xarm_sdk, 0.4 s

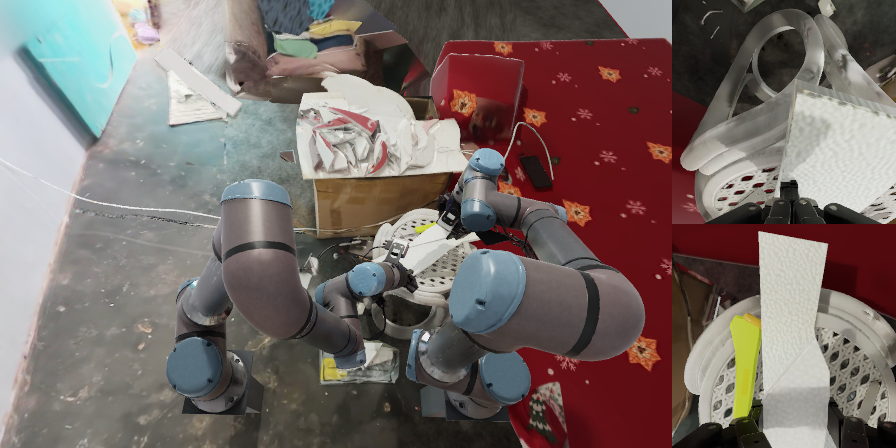R 433 -297 92, -3 7 -100, -93 -38 0, 55. L 314 -188 29, 40 -51 -76, 78 63 -1, 1. Camera -142 38 1072, 51 0 -86, 2 -100 1
right.set_servo_cartesian([433.0, -297.4, 92.0, -180.0, 4.5, -67.9])
right.set_gripper_position(529)
left.set_servo_cartesian([313.7, -188.0, 29.3, -179.5, 40.3, 129.0])
left.set_gripper_position(6)

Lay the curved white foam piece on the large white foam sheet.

right.set_servo_cartesian([514.1, -315.8, 104.6, -179.9, 4.4, -87.4])
right.set_gripper_position(132)
left.set_servo_cartesian([313.3, -186.7, 25.4, -179.9, 39.8, 128.8])
left.set_gripper_position(3)
